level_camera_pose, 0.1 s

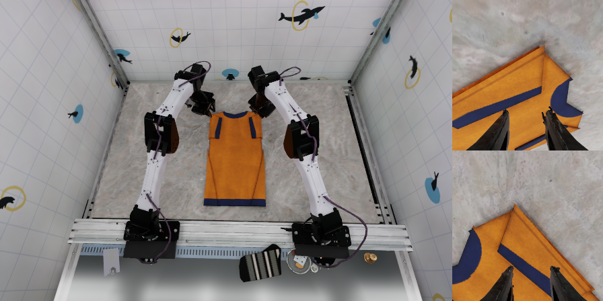R 118 881 681, -2 98 19, 71 14 -69, 29. L -98 884 697, 35 93 9, 42 -24 87, 28. Camera 949, -3 87 49, 100 3 0
R529720420498598519571514431029 L476721424535593509542476587028

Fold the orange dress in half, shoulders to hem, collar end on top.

R528720423473595515552527419029 L476722424535593509543475587029
